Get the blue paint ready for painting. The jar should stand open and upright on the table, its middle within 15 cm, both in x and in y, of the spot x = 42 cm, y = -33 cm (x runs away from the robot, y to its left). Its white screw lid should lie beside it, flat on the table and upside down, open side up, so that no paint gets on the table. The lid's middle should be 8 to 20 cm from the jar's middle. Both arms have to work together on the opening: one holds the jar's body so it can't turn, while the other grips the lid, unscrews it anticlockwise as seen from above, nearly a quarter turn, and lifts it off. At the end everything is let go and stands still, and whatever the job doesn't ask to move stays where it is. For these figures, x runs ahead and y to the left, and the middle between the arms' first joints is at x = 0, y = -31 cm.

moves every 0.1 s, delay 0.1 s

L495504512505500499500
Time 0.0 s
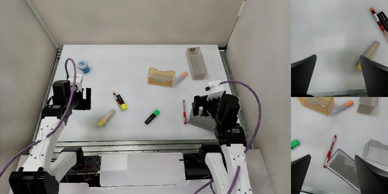C560 R569684357479543588597498524082 L425697364505567574600502491082

L491507524510501499500
L486511537513501498500
L486508547516503498500
L488502554519505498500
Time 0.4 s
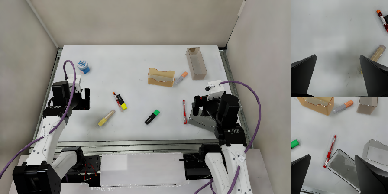C560 R569684357479543588597498524082 L421704369504565576600500495082

L493494545518505499500
L493492546519506500500
L491491547519505500500
L487496552519505500500
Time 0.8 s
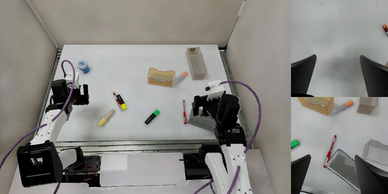C560 R569684357479543588597498524082 L417707379506558581600499494082

L490497542516504500500
L491494542517505500500
L491491545519505500500
L487494550519505500500
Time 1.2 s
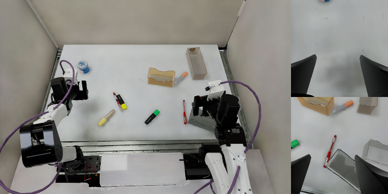C560 R569684357479543588597498524082 L413711390507551586600499493082

L489492542517504500500
L489485546519504501500
L488477551522504501500
L485479556522504501500
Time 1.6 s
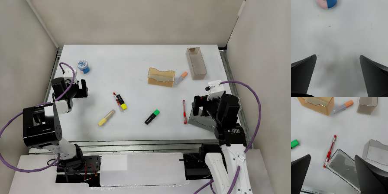C560 R569684357479543588597498524082 L410718398508545589600498492082

L487483546519503500500
L489482540519503500500
L492478536519503499500
L493478535518503499500
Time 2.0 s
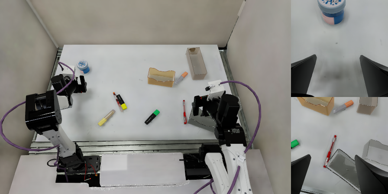C560 R569684357479543588597498524082 L405720410509535593600499490082

L493480531516503499500
L495480526515503499500
L496480521513503499500
L497481519512502499500
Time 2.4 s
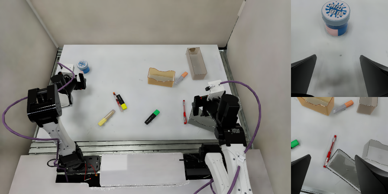C560 R569684357479543588597498524082 L403721416510528596599499490082

L497482518511502499500
L497483518511502499500
L497485517511502499500
L496486516511502499500
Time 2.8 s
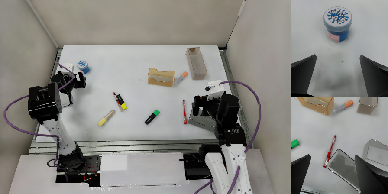C560 R569684357479543588597498524082 L402720419511523597599499489082

L497484513510502499500
L498483511508502500500
L499481509508502500500
L500482509507502500500
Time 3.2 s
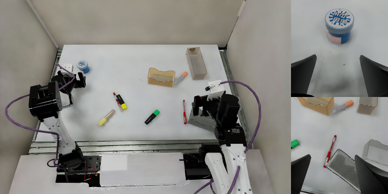C560 R569684357479543588597498524082 L402721420511520597599499489082

L500483508507502500500
L500484507506502500500
L500487506505502500500
L500492504503501500500
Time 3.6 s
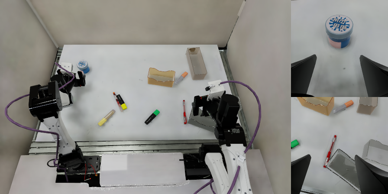C560 R569684357479543588597498524082 L402718422512516598599500488082

L500497502
hold
hold
L500502499
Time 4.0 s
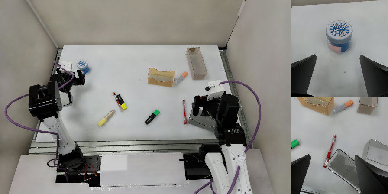C560 R569684357479543588597498524082 L402716423513514598599500487082

L500502499
L500502499
L500502499
L500502499
L500502499
L500502500
L500502499
L501505510501500500500
L503509520502500499500
L505517531503500499500
L505520535505499499500
L508511527505500500500
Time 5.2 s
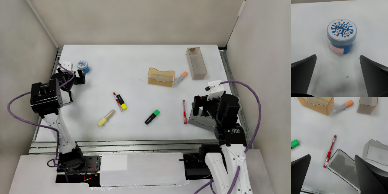C560 R569684357479543588597498524082 L401723429513514598599498487082

L508508525506500500500
L506503522507499500500
L504502525508499501500
L505505519506499500500
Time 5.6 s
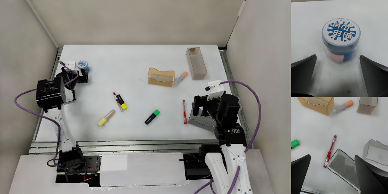C560 R569684357479543588597498524082 L402727435514511598599499486082

L506504515504499500500
L505500514504499500500
L504497514505499500500
L504498512505499500500
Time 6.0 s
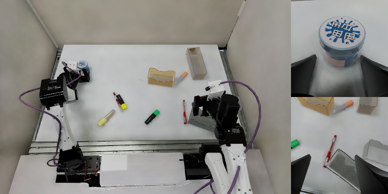C560 R569684357479543588597498524082 L402731440514509599599499486082

L505501510504499500500
L505500508503499500500
L505500508
L506502508
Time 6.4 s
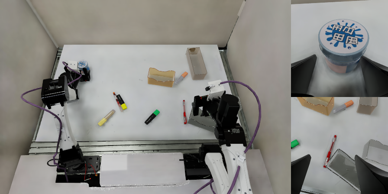C560 R569684357479543588597498524082 L402732442514507599599499486082

L505502507
L505502505
L505502503
L505502502
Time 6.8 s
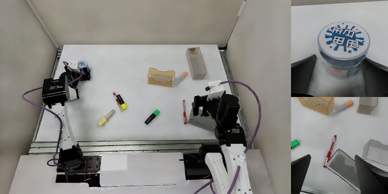C560 R569684357479543588597498524082 L402732443514506599599500486082

L505502502
L505502502
L504502501
L502502500
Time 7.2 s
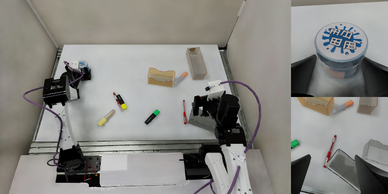C560 R569684357479543588597498524082 L403732444513505599599500487082

hold
hold
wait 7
L500501499500500500460
L500501499500500500460
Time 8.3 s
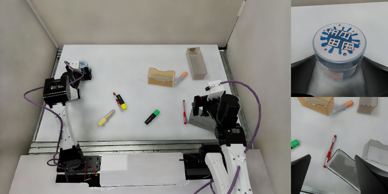C560 R569684357479543588597498524082 L404732444513505599599500487077

L500501499500500500460
L499501499500500500460
L499501499500500500460
L499501499500500500460
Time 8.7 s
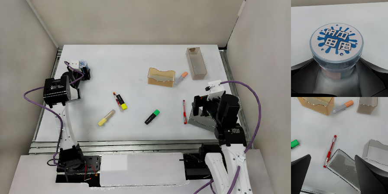C560 R569684357479543588597498524082 L404732444513505599599499487064

R499501503497505503500 L499494499
R498501506493510506500 L499485499
R495502512490514509500 L499473499
R495500516489518510500 L499460499
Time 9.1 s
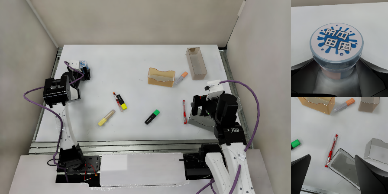C560 R567686358480546586598502522082 L404732444513505599599499487064

R498496518491520510500 L504448496500501500490
R499493518493521510500 L509435494502502501490
R502491515496519508500 L510430495506503502490
R501491513497517508500 L519426493509504502490
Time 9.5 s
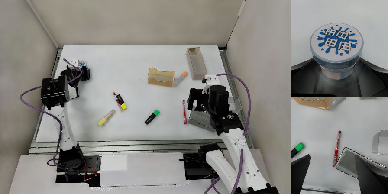C560 R565688362487556582599511508082 L405729441513514598599496488064

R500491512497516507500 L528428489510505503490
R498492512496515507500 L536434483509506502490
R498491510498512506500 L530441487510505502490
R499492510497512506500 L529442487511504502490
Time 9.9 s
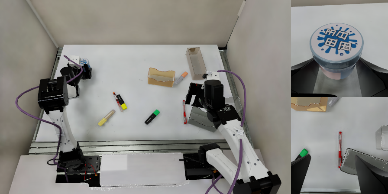C560 R564689365494561579598517494082 L412719436517514597598495483063

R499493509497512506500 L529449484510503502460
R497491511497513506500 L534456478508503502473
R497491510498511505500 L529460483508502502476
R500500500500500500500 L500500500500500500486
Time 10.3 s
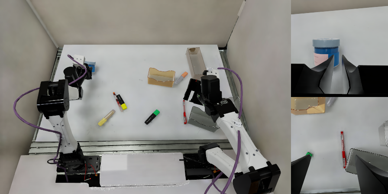C560 R562689369498565576596522483082 L424711430523512597597496477000

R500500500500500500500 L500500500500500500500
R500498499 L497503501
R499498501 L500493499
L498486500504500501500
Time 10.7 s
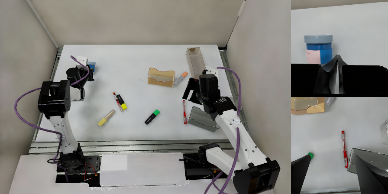C560 R562690368498566575596522483082 L424715429523515596597495478000

L498486500504500501500
R500498501 L497483499498499502540
L497481498492498504540
L493477498486498506540
R500498501 L489469501485498508540
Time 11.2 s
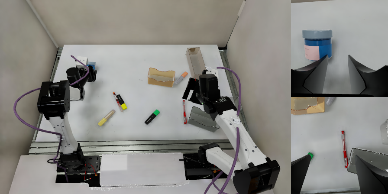C560 R562690368498566575596522483082 L424716428522522595597493479039

R500498501 L485470504484498509540
R500498501 L481481502482498509528
R500498501 L480493500480498509506
R500498501 L481498498480499508500
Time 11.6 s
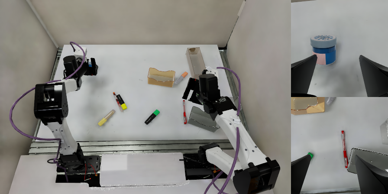C560 R562690368498566575596522483082 L422709431520536591598495480080

R500498501 L481498497483499508500
R500498501 L485500496488499506500
R500498501 L487505496487499506500
R500498501 L487507498486499507500
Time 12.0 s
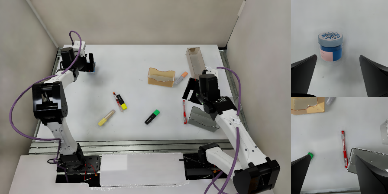C560 R562690368498566575596522483082 L419707431517550585598496483081

R500498501 L486503501486499507500
R500498501 L486499501487499507500
R500498501 L487500498487499507500
R500498501 L489502497489500506500
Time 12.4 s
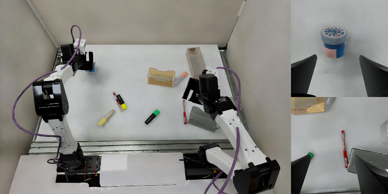C560 R562690368498566575596522483082 L416708433513561578599498485081

L492502496493500505500
L494501496496501504500
L495498498498501503500
L495496500500501503500
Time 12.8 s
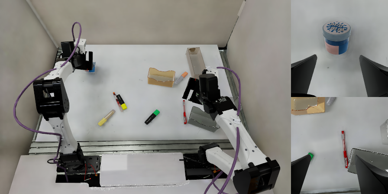C560 R562690368498566575596522483082 L415710431512566574599499486081

L495495501501501503500
L496494503501501502500
L496494503
L497495503
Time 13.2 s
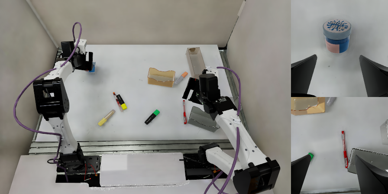C560 R562690369498566575596522483082 L415709432511566574599501484081

L498499501
L499502499
L500502499
L501502499
